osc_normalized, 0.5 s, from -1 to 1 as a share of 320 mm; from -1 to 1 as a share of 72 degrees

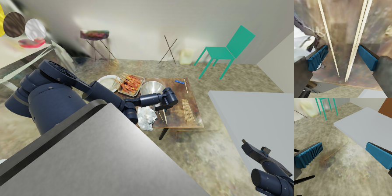R 647 -398 136, 76 2 -65, 2 -100 -1, 92. L 516 210 12, 0 0 -100, 83 -56 0, 64. Base. Head 41 56. Camera 133 54 809, 42 37 -83, 66 -75 0

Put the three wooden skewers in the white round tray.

[0.000, 0.000, 0.000, 0.000, 0.000, 0.000, -0.99, -0.037, 0.027, 0.000, 0.004, 0.003, 0.001, 0.53, 0.000, 0.000, 0.000, 0.000, 0.000]
